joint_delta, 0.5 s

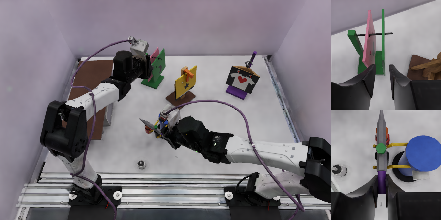R joints 62 75 41 6 8 3, 200 29 137, 53 71 -47, 81 -59 2, 13. L joints -20 102 73 14 6 -1, 506 102 205, 86 -43 -26, -43 -90 5, 25. Camera -133 7 827, 54 2 -84, 1 -100 -3

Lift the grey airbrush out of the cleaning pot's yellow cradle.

R502474549452505504487 L500500500500500500501
